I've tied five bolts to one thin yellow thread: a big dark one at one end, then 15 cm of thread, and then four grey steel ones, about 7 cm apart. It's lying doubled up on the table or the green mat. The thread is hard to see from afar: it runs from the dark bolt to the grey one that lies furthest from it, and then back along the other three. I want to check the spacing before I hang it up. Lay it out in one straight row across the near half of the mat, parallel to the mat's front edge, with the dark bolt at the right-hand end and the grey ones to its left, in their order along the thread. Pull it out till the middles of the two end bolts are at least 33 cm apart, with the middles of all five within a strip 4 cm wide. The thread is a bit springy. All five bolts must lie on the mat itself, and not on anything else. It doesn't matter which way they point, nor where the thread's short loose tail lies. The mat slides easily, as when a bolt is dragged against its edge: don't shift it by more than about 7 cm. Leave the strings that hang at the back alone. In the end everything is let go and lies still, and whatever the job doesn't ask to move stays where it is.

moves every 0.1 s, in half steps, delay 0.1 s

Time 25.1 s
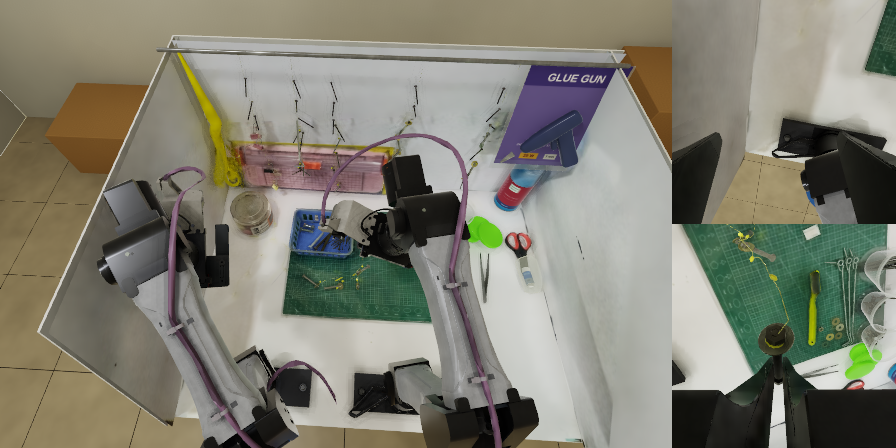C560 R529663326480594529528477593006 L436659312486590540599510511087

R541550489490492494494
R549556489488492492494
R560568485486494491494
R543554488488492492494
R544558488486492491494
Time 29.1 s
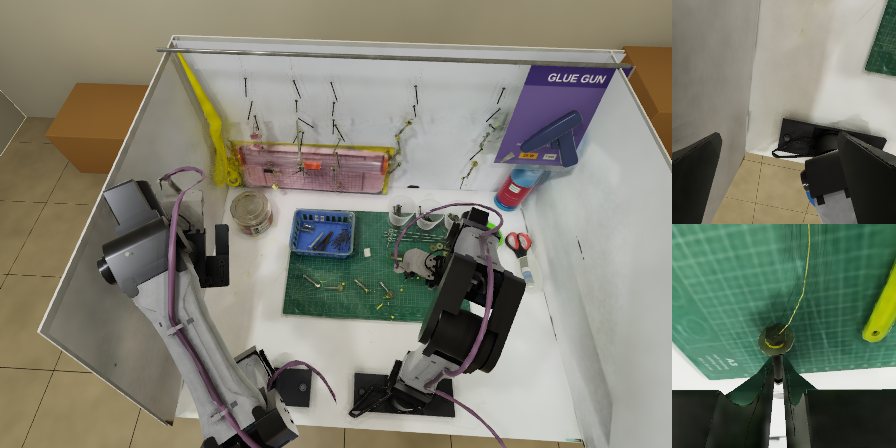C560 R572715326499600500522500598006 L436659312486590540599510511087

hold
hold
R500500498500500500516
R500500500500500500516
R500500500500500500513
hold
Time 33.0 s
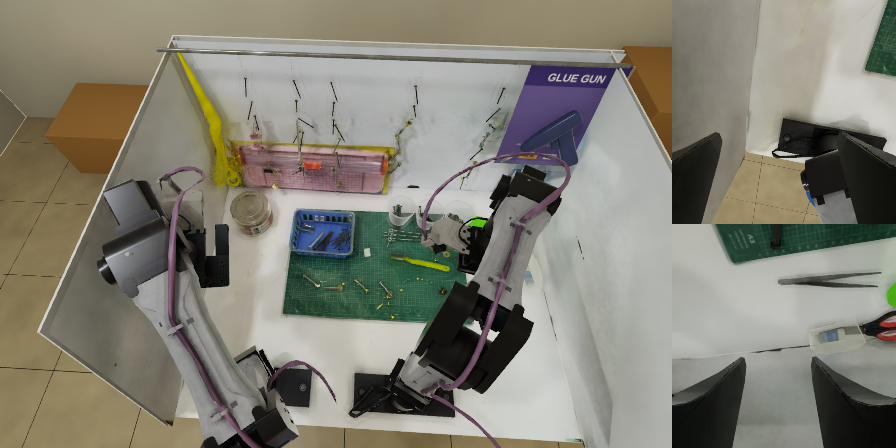C560 R580678324500600500521500598049 L436659312486590540599510511087

hold
hold
hold
hold
hold
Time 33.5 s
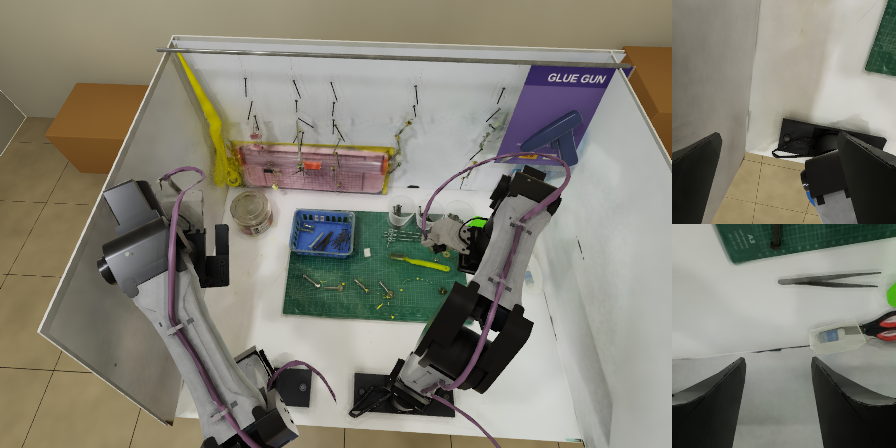C560 R580678324500600500521500598049 L436659312486590540599510511087

done
